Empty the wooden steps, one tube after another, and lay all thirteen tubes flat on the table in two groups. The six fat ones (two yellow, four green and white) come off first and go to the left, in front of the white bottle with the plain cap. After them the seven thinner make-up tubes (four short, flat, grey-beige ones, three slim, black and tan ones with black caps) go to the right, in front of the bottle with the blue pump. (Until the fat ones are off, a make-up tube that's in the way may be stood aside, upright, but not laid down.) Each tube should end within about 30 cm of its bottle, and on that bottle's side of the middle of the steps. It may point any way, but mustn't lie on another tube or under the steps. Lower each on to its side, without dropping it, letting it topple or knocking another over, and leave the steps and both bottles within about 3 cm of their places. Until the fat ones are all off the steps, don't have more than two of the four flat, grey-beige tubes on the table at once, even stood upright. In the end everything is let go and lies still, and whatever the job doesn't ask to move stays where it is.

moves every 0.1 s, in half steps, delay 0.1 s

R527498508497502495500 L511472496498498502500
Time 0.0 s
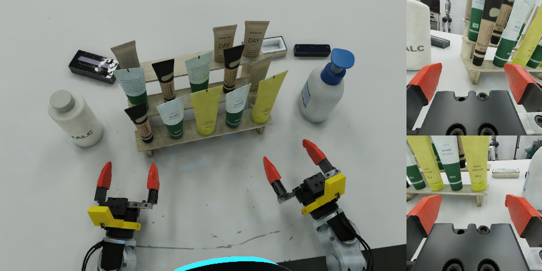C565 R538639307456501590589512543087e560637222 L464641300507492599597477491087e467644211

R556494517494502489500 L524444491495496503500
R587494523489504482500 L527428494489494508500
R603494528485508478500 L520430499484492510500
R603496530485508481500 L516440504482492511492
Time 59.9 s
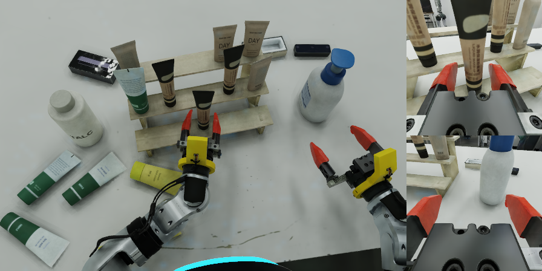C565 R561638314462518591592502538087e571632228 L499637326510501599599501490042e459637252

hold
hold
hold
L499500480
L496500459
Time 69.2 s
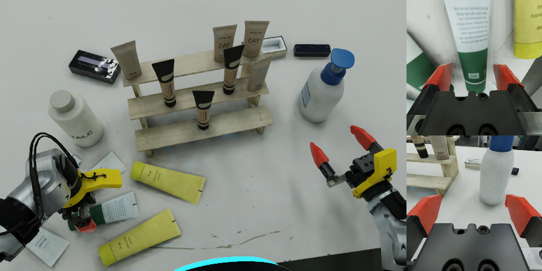C565 R561638314462518591592502538087e571631228 L443656277506597476530475408055e430596248

hold
R478484483500502498500 L500480500
R459468463 L500460500
R428448455500508500500 L497440506
R411436458502512498500 L497434508
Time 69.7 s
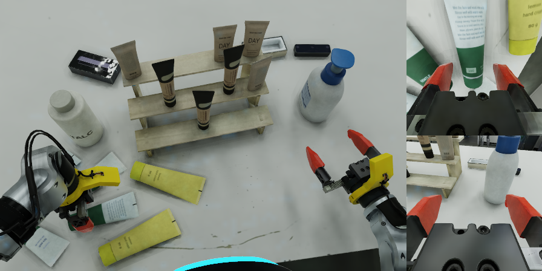C565 R555634309464520591593501536087e571632225 L444650277507597475530474408055e430594248

R404438469504514499491 L471442520
R405450475502512498491 L445452528
R423468484500510500490 L440460548e517468523
R439482487498506500494e553460540 L451466555
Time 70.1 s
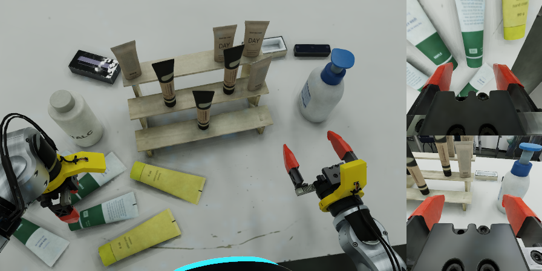C565 R541623306474516595596499527076e571631227 L437640283506597478531477408055e431590249

R445492490498504500492 L473486534
R442486493501504506494 L482498509
R436492494500508510490 L492500499
R432498494501510508493
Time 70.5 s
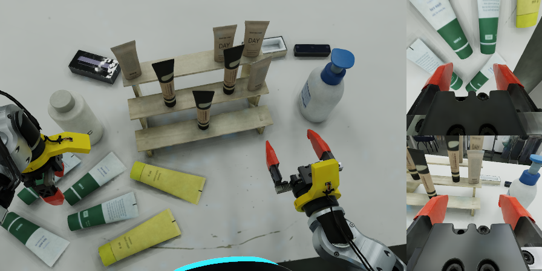C565 R532620306478514596597496523065e576626239 L434639287506597475530475408055e434587253

R410512494503512509485 L500496502e508482503
R393522498505516505488 L500496502e508480503
R387532509510518500485
R390544516511520494490 L497508495
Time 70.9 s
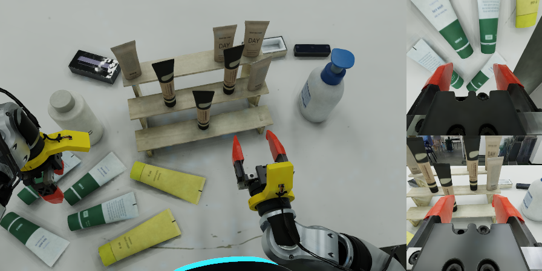C565 R513621306484510598599504516047e563633252 L434639287506597475530475408055e435585253

R410554523513518494495
R425556527515514496500 L499496504
R455558532513508496500 L499496504
R469552532510502500500e467508489 Le509484505
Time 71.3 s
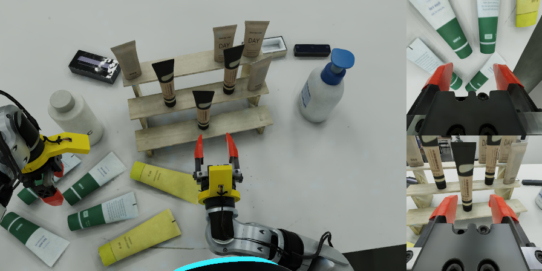C565 R501632311495505600600501505042e548639255 L433639287506597476531475408055e435585253

R485530520508500499500e483506491 Le507484505
R489508506 L499502496
R492492501 L499504496
R490490497
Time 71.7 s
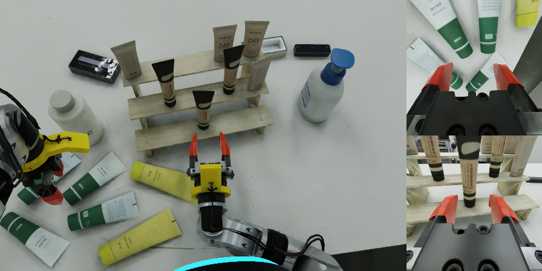C565 R501637314496503600600499504042e545640254 L434639287506597475530475408055e435583254

R490492497
R490490497
R492492497
R494494499
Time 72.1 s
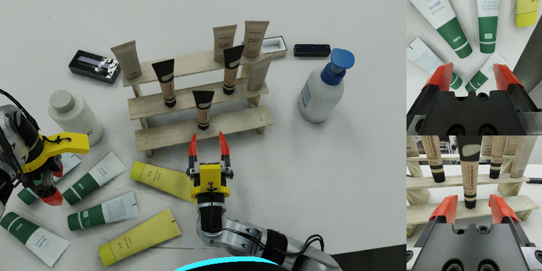C565 R500636314496503600600500504042e545640254 L433639287506597475531475408055e435583254

R494496499
R496496499
hold
hold
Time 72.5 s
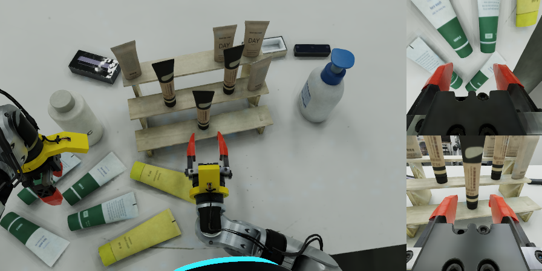C565 R499636314495502600600500505042e544640254 L433638287506597476531475408055e436583254

hold
R498500516
R493500531
R495504546
R498508550
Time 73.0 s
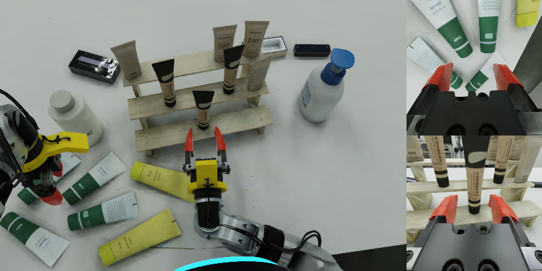C565 R498635318494500600600500506042e543639256 L433638287506597476531475408055e436583254

R503508547
R504508543
R505508533
R504506527
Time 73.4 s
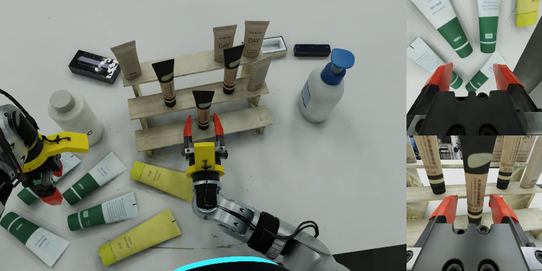C565 R498636325495501600600499505042e541637259 L433638287506597476531475408055e436583254

R504504517498502502475
R503502509498502502475
R503502505498502502486
R504502503498502502490
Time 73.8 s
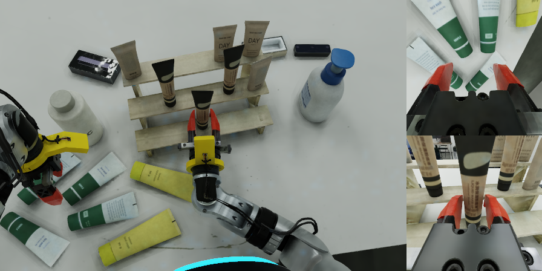C565 R498636326495501600600500505028e541637260 L433638287506597476531475408055e436583254

R504502503498500502490
R504502503498500502490
R502494502
R502486502
R502478498
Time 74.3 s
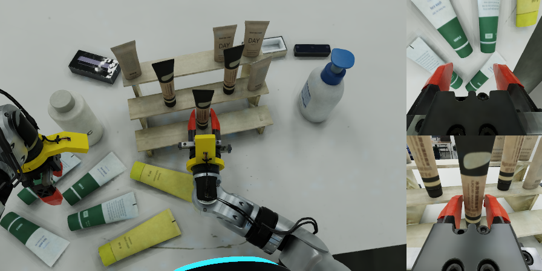C565 R497636327494503600600500506028e541637260 L433638287506597476531475408055e436583254

R503470496
R503476496
R502486498
R502494500
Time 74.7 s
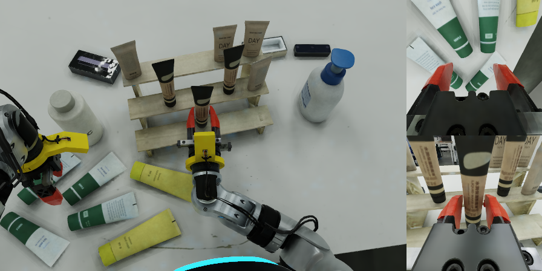C565 R497632326494503600600500506028e541636261 L433638287506597476531475408055e436583254

R504496501
R504496501
hold
hold
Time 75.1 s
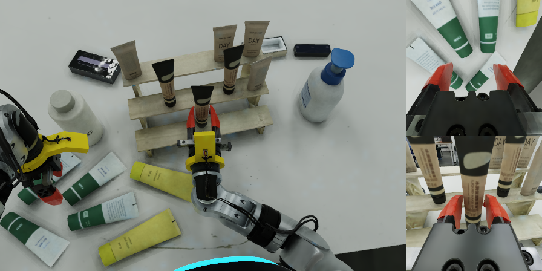C565 R497632326494503600600501506028e542636261 L433638287506597476531475408055e436583254

hold
R502498484493488493490
R503496466484476485490
R508504459473460476490
R506514458466448473490
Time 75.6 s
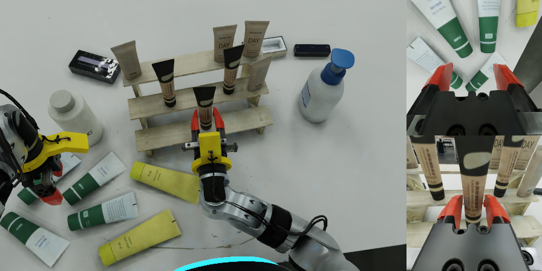C565 R499631322484510598598494517028e548634262 L433638287506597476531475408055e436583254

R518524464462444468490
R518530462458442469490
R530534462458444469490
R534534461456446471490
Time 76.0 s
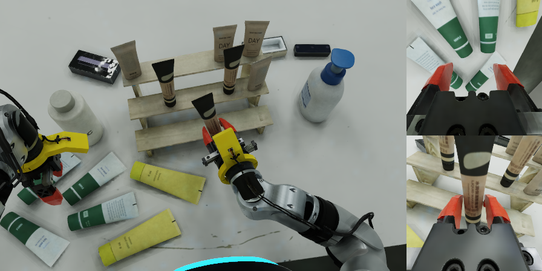C565 R504635317458537583584482551028e562627264 L433638287506597476531475408055e436583254

R541534456454450471490
R548532451454452469490
R558532440450456468490
R568530436449462466490
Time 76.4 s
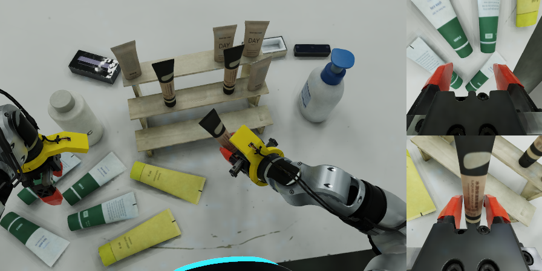C565 R512640308447565554560484578028e573614265 L433638287506597476531475408055e436583254

R578524425445470463490
R586520416443476461490
R591520409442482459490
R591518407442486459490
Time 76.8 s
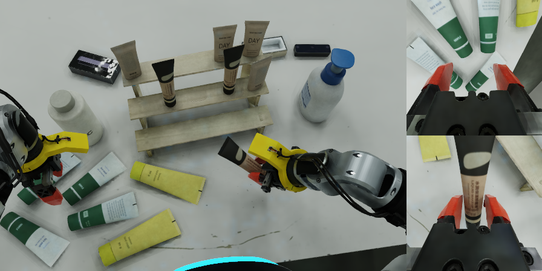C565 R526643294458589521542499591028e578602264 L433638287506597476531475408055e436583254

R584516414445490459490
R579518419447494460490
R564530439453496463490
R554542454457498465490e485490522
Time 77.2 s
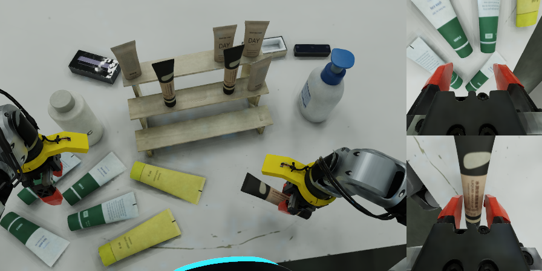C565 R538646280480597489536518592028e578596264 L433638287506597476531475408055e436583254

R536550475471500475490e485500522
R524552487482504485490
R511542496491504495490
R508530503496506497490
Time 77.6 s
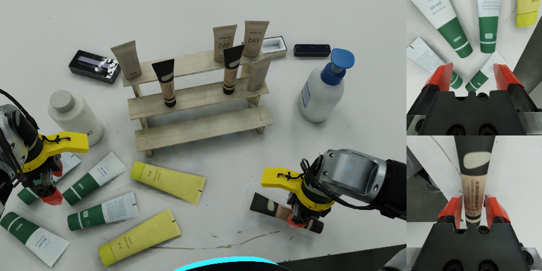C565 R541654276491597476535526590028e576596267 L433638287506597476531475408055e436583254

R505518505498506498490
R503514505e497492504
R503508505500506498514e498488502
R504504501498506500514
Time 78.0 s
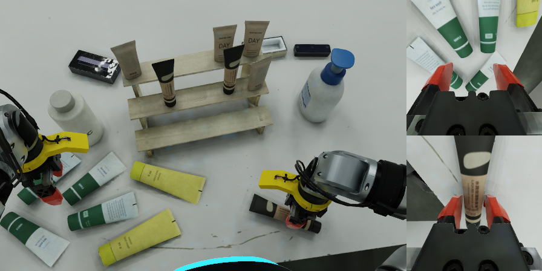C565 R541656277492597477535524591030e575597268 L433638287506597476531475408055e436583254

R506504499496506499510
R506500503498506500500
R505500505500506500500
R503500505
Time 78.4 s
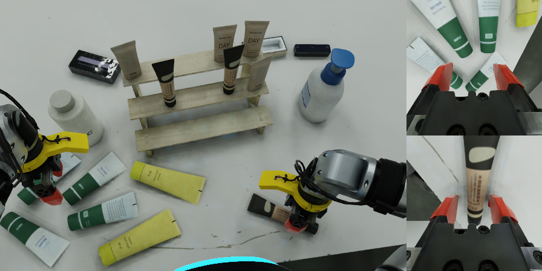C565 R542656276492597476537526590040e575596268 L433638287506597476531475408055e436583254

hold
hold
hold
hold
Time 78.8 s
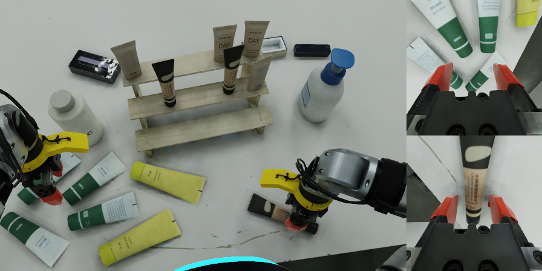C565 R542656277491597476537525589040e575595268 L433638287506597476531475408055e436583254

R500480500
R500460500
R494442511507504505500
R487440520514508512500
R472456554527514522500
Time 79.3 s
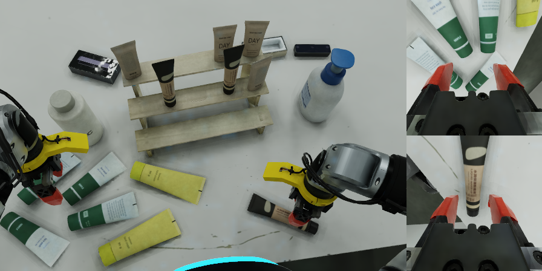C565 R542648279488598482540522589040e576592267 L433638287506597476531475408055e436583254

R457472584538518528500e503488494
R447482609547522535500e500502500
R448486616547524537500
R456484617549526540507
